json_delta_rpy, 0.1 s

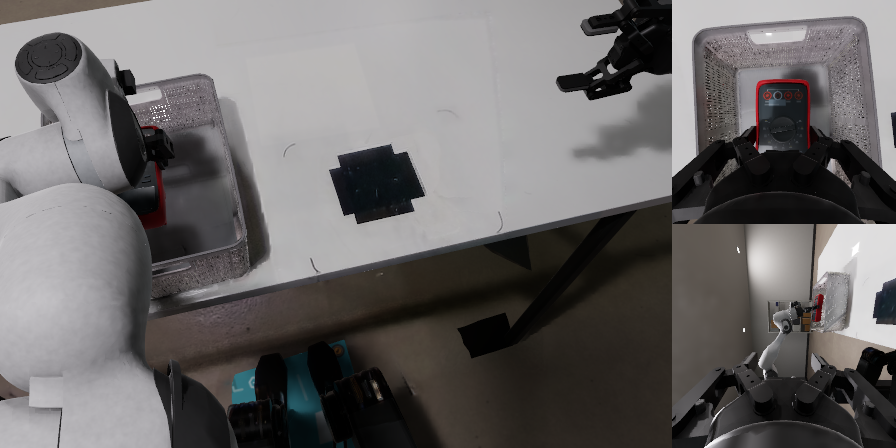R 630 -384 372, 1 100 0, 0 0 -100, 85. L 759 218 139, 27 0 -96, -1 -100 0, 81. Camera 148 20 901, 50 -11 -86, -21 -98 0

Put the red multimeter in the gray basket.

{"left": {"position": {"x": 0.0, "y": 0.2, "z": -9.2}, "grip": 0.49}}
